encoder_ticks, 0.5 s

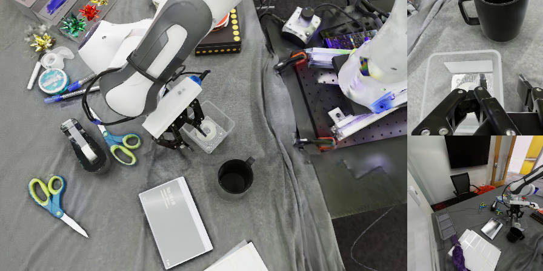R joints -2 34 -2 -113 28 113 35, 465 69 77, -46 45 -76, 81 56 -16, 43. Camera 491 302 848, -6 -30 -95, -98 21 0
2026,2433,2029,760,2365,3330,2442,43

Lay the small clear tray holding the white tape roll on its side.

2029,2437,2033,736,2371,3376,2417,42
